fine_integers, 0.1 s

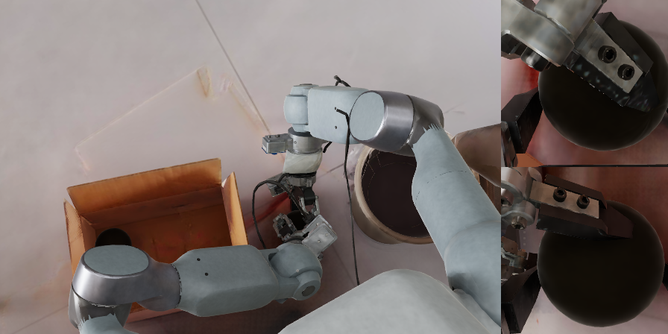R 257 -140 43, -69 36 -63, 65 -6 -76, 92. L 259 -134 43, 29 -27 -92, -94 -28 -22, 87. Camera 121 63 1446, 22 -12 -97, -47 -88 0
25663,-14040,4298,-17940,-14151,4438,9162,25937,-13442,4289,24045,-18677,6295,8733

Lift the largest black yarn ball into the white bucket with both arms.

25630,-13890,4994,-18000,-14076,4394,5166,25931,-13284,4970,24084,-18733,6235,4724
